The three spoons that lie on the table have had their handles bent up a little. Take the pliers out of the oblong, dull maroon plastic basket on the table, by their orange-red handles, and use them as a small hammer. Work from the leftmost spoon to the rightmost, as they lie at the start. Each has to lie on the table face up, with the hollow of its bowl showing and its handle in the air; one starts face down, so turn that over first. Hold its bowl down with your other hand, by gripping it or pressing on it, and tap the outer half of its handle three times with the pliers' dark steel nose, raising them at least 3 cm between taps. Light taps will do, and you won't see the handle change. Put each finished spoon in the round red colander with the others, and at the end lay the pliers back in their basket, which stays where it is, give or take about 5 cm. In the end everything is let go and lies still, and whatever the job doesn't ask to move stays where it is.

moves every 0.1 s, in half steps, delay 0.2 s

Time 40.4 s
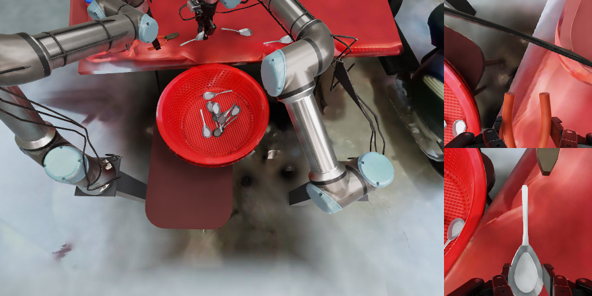C573 R470732459478597486446500584044 L422719437506600503454500589061

R469498276500440500490 L495490496
R469516262500430500490 L499496497
R468530255500424500490
R468564253502418501490
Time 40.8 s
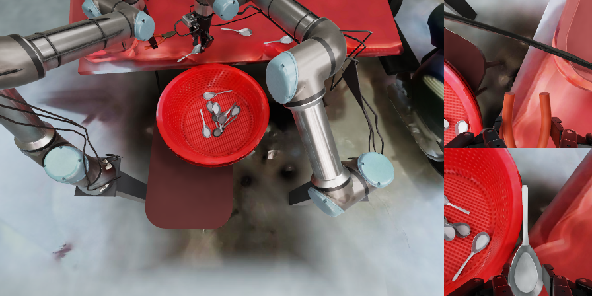C573 R466728435481597482431500573044 L420715436506600503454500589061

R469594252502416501490
R468632258502416501490
R470660263500418500490
R474676287500426500490
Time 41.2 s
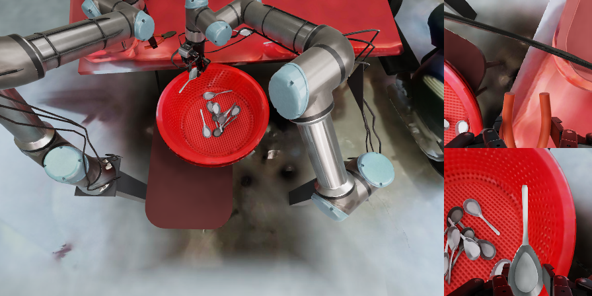C573 R463733409486597478414499550044 L420715436506600503454500589061

R477682309500434500490
R484672350500448500490
R488656383500460500490
R494624421500474500490
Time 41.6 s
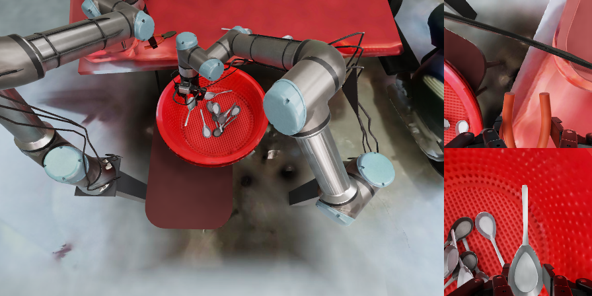C573 R459754380495597475401499517044 L420715436506600503454500589061

R498600450500484500490
R499574470498492499490
R501556485
R500538491
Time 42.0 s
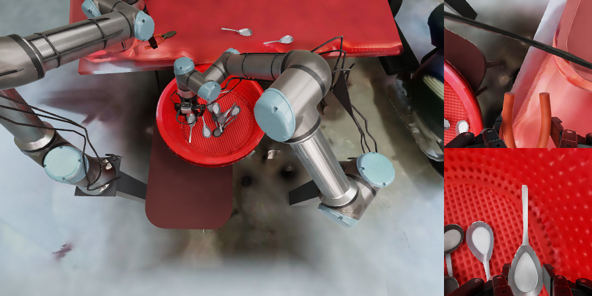C573 R457770369498597475400498504044 L420715436506600503454500589061

R501526494
R500518496500498500514
R499512497500498500511
R499508497500500500511
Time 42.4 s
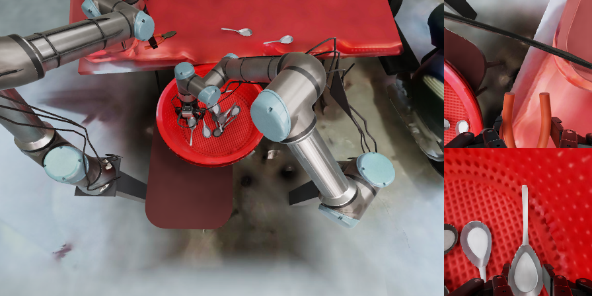C573 R457774368498597474400499503044 L420715436506600503454500589061

R501506498500500500511
R501506498500500500511
R502506496
R502506496
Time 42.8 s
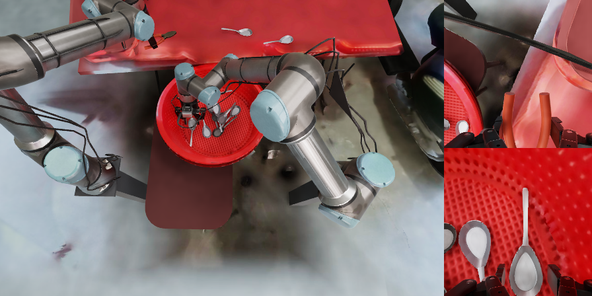C573 R457775368498597475400498502056 L420715436506600503454500589061

R502506496
R501504498
R501504498
R501504498
R501504498
R501504498
R501504498
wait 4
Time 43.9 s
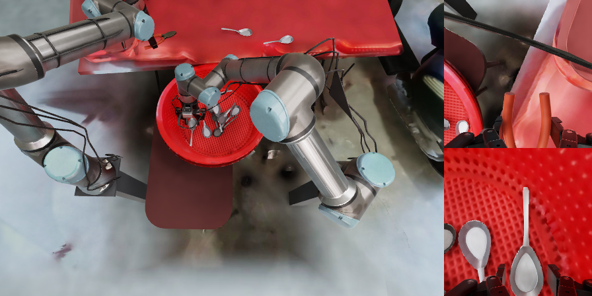C573 R457776368498597475400499502055 L420715436506600503454500589061

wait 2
R500496500
R500492500
R500474500
R500456500
R505416509500504500500
R509386518500508500500
R524350543500518500500
R538324568500528500500
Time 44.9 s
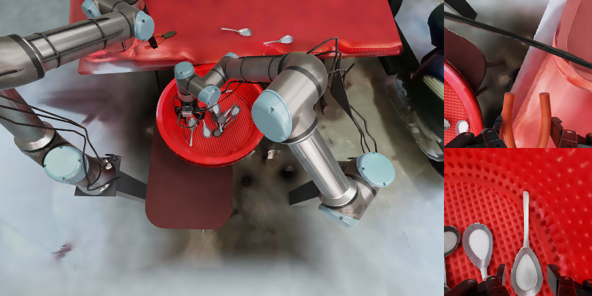C573 R458773367498597474400499502055 L420715436506600503454500589061

R558310604500544500500
R578306633500558500500
R597326663500572500510 L502500501
R610348685500580500510 L505500504
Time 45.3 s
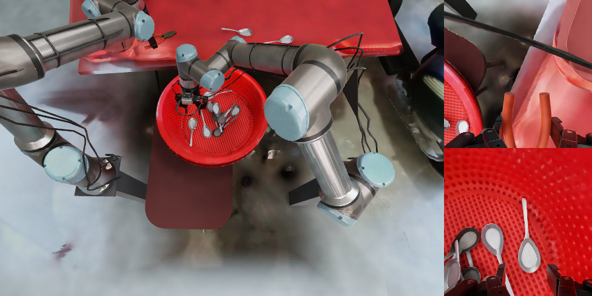C573 R462753374496597474401499513055 L420715436506600503454500589061

R619386700500588500510 L526502515499500502490
R624416707502590501510 L545506526498498504490
R628446713501592503500 L588510547497498507490
R630466714501594503500 L622514566495496511490
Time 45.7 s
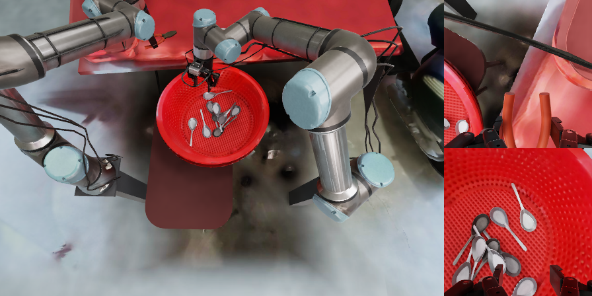C573 R474735395489597477410500544063 L421715437506600503454500589061

R631478717501594503500 L664520588490496515490
R631486717500594500500 L694524605489496517490
R631492717500594500500 L710526613489496519490
R631496717500594500500 L717530616490496520490
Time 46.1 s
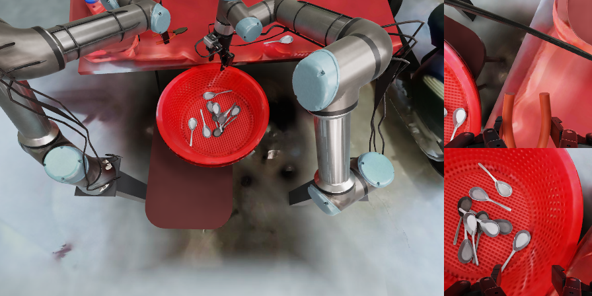C573 R487730417481597482430499571065 L432716442503600502453500588061

R630496714500592500500 L698530605490496520490
R627498710500590500500 L677530593491496518490
R616506692500582500500 L635528570494496513490
R607514674500576500500 L600524551496498509490
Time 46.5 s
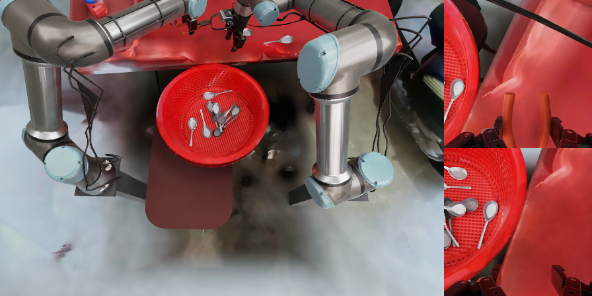C573 R504730446476597492467500594065 L460719458494600496452500588061

R586522639500560500500 L562520532497498505490
R568528611500548500500 L538514518
R547524576500532500500 L520510510
R532518549500520500500 L511506505
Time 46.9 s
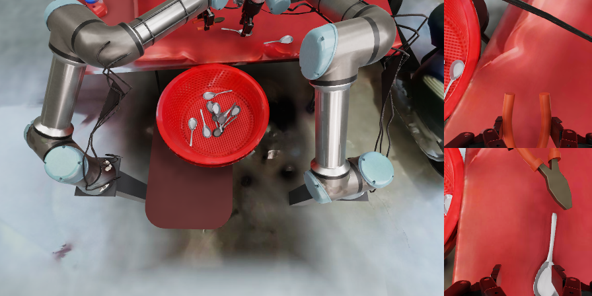C573 R517731467474597500498500600065 L473722465490599494451500587061

R519510529500512500500 L505504503
R512504517500506500500 L502504501
R506502510
R504500506
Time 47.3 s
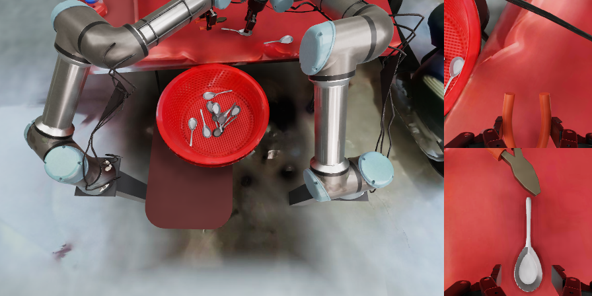C573 R521734474474597502508500600065 L475723466489599494451500587061

R503498504
R503498504
R503498504
R503498504
R503498504
R503498504
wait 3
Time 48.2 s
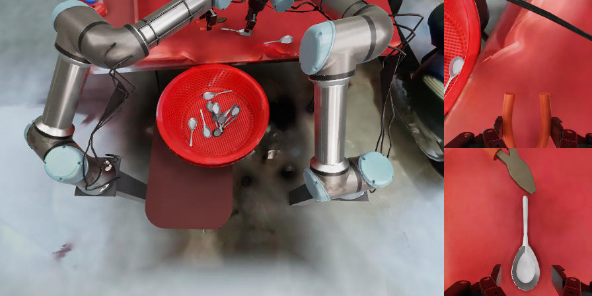C573 R521734475475597502509500600065 L475723466489599494450500587061

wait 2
R500504500
R500508500
R498526499 L498498499
R498542499 L496500500
R498556499 L496498500
R498566499 L496498500
R498556499 L497498501
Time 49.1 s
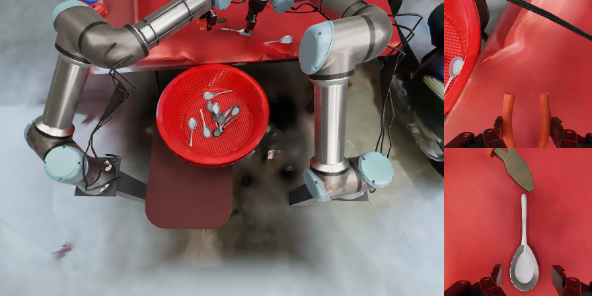C573 R522736475474597503509500600065 L475723466489599494450500587061

R498546499 L497500501
R499530497 L497508501
R499518497 L499516502
R499510497500500500460 L499522502
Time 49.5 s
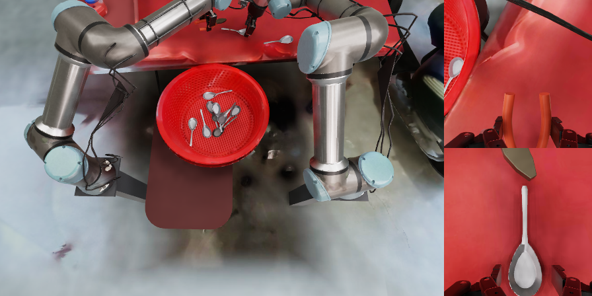C573 R522742475474597503509500600065 L475724466489599494450500587061

R499506497500500500460 L499526502
R499504497500500500460 L500526500
L498522499
R499502497500500500460 L498516499
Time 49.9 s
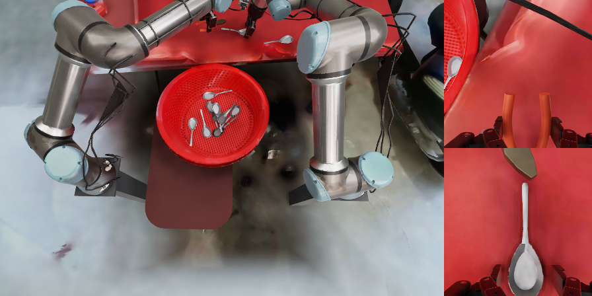C573 R522744475474597503509500600060 L475726466489599494450500587061

R499502497500500500460 L498510499
R499502497500500500460 L500506500
R499502497500500500460
hold
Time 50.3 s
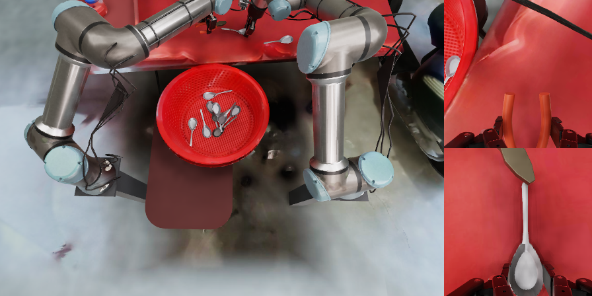C573 R522744476474597503510499600044 L475728466489599494450500587061

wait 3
L497522501
L497544501
L497562501
L496574500
L497560501
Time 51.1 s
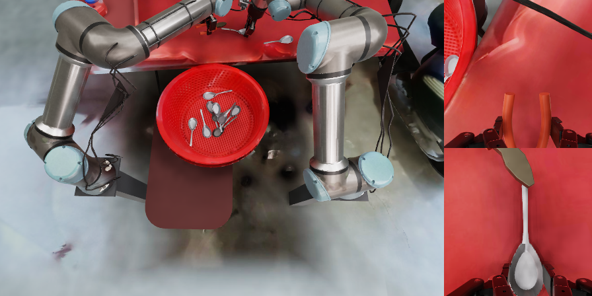C573 R522744476474597503510499600044 L475731466489599494451500587061

L497542501
L498524499
L498514499
L498476499
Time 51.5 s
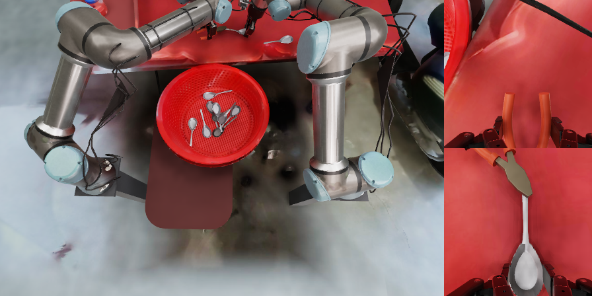C573 R522744476474597503510499600044 L474738466489599494451500587061

L498442499
L498422499
L500404500
L500420500
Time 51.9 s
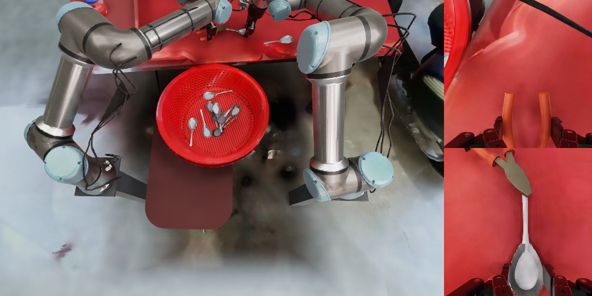C573 R522744476474597503510499600044 L474737466489599494451500587061

L500444500
L500496500
L500540500
L499570502
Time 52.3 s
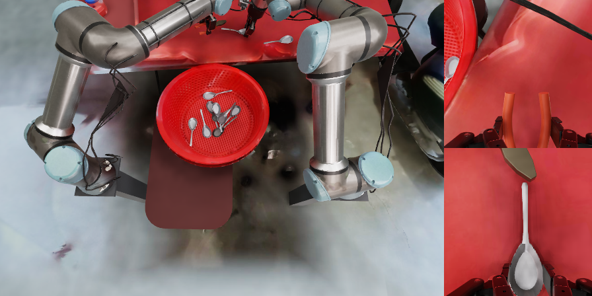C573 R522744476474597503510499600044 L474729466489599494451500587061

L500592500
L500578500
L500554500
L498532499
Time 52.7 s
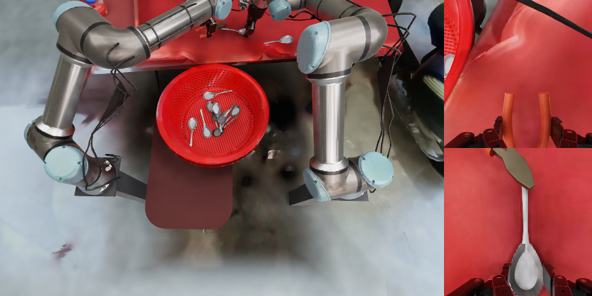C573 R522744476474597503510499600044 L474735466489599494451500587061

L498516499
L498478499
L498442499
L498420499
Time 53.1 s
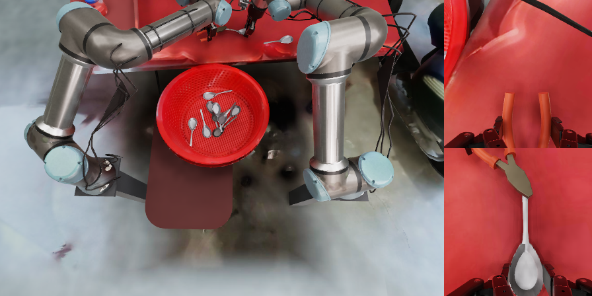C573 R522744476474597503510499600044 L474739466489599494451500587061

L500404500
L499420502
L500444500
L500494500
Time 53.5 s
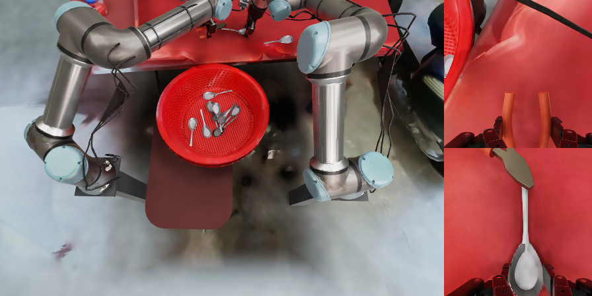C573 R522744476474597503510499600044 L474734466489599494451500587061

L500540500
L499570502
L500592500
L500578500
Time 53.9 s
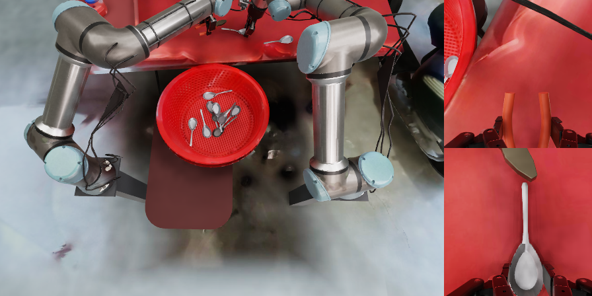C573 R522744476474597503510499600044 L474730466489599494451500587061

L500554500
L500530500
L498516499
L498488499
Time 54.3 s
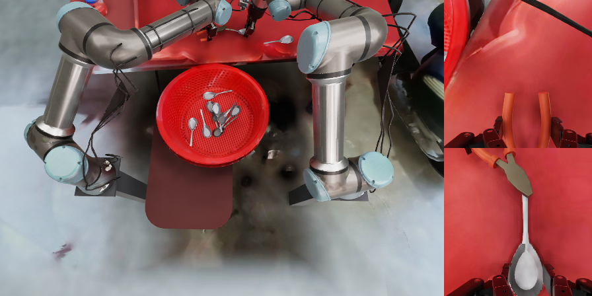C573 R522744476474597503510499600044 L474740466489599494451500587061

L498466499
L498446499
L500428500
L501428503
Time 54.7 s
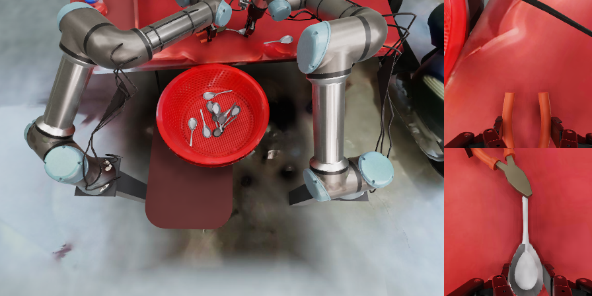C573 R522744476474597503510499600044 L474741466489599494451500587061

L501436503
L499458502
L500476500
L500486500
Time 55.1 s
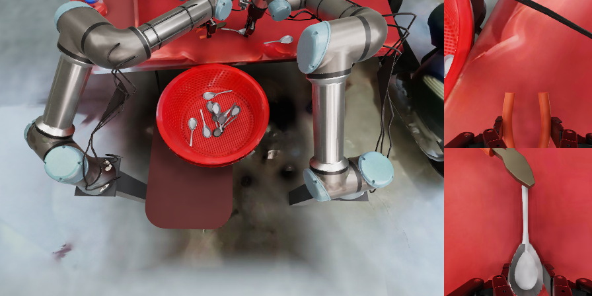C573 R522744476474597503510499600044 L474734466489599493451500587061

L500490500
L500492500
L500492500
L500490500
L502492501
L502494501
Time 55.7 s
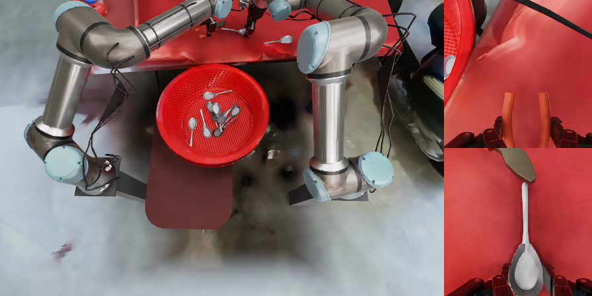C573 R522744476474597503510499600044 L474732466489599494450500587061

hold
hold
hold
hold
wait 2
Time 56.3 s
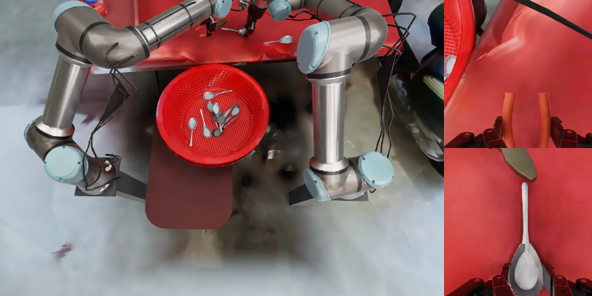C573 R522744476474597503510499600044 L474731466489599494450500587061

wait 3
R499496497 L496498498
R499492497 L495494497
R500468496 L484476492
R498442495 L476456486
R497416483 L465432481
R495394473 L456416476
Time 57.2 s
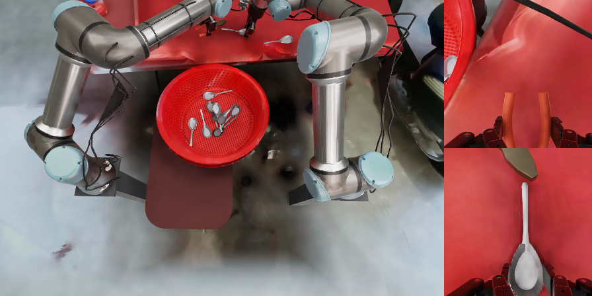C573 R522744475474597503510500600044 L474730466489599494450500587061

R490404438500496500490 L458418477
R488418405 L460426481
R485444362497488501490 L471448486
R482464327496484500490 L480466490
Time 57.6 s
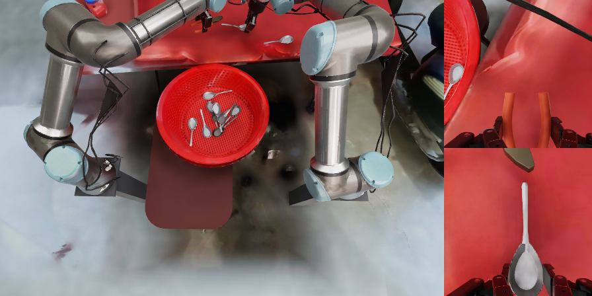C573 R521734472474597503509500600044 L470722463489599494450500587061

R478478298494476499490 L489480495
R476488275492470498490 L493490497
R475492263492466498490 L496494500
R475496254490462497490 L496496500
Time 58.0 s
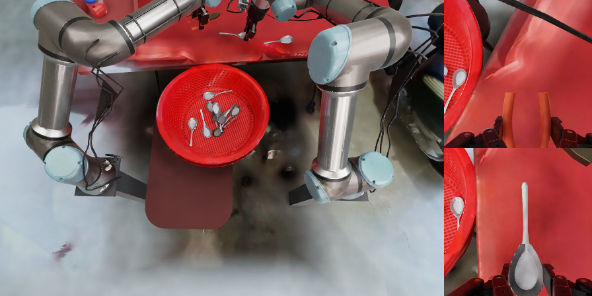C573 R519729453475597499503502600044 L467717462489599494450500587061

R474504252490460497490 L497498501
R475514250490460497490
R475542250489458499490
R475566250489458499490
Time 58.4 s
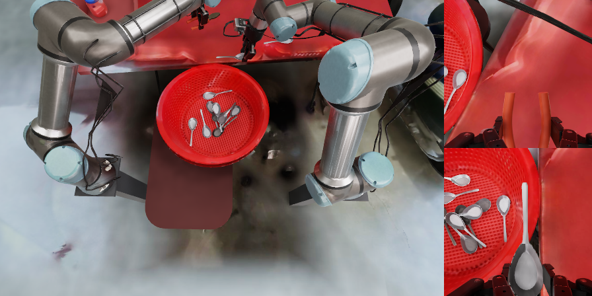C573 R516729424477597491489506599044 L467717462489599494450500587061

R476606253489458499490
R477636255490458497490
R479660272490462497490
R480674288492464498490
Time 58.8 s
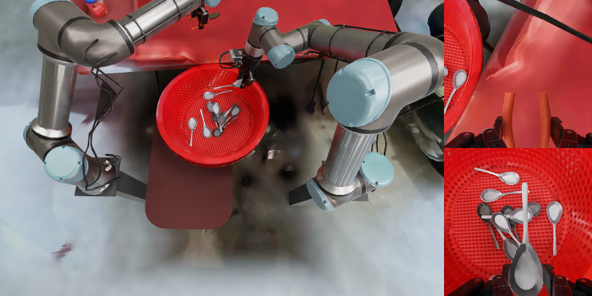C573 R513737394479596483472511595044 L467717462489599494450500587061

R485672324492472498490
R488662356494476499490
R493632399496484500490
R495608433497488501490
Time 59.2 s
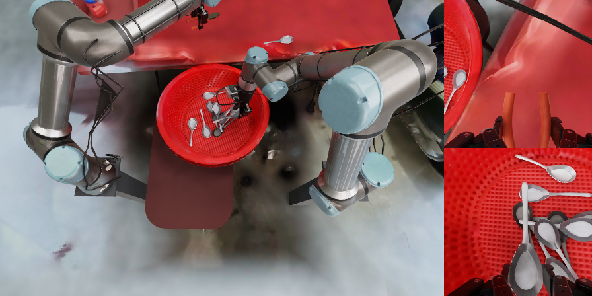C573 R511757369483596477458515590044 L467716462489599494450500587061

R497578461498492499490
R497558479
R497540488
R498526495
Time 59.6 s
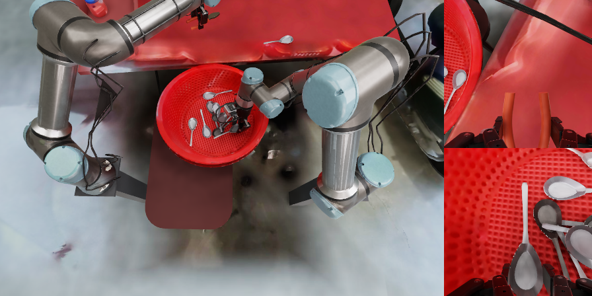C573 R510771359485595474453516587044 L467716462489599494450500587061

R499516497
R499508497
R498504499500500500514
R498502499500500500511
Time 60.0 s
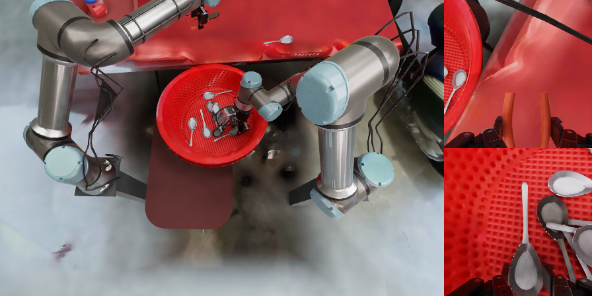C573 R510775358485595474453516587044 L467716462489599494450500587061

R498500499500500500511
R498500499500500500511
R498500499500500500511
hold
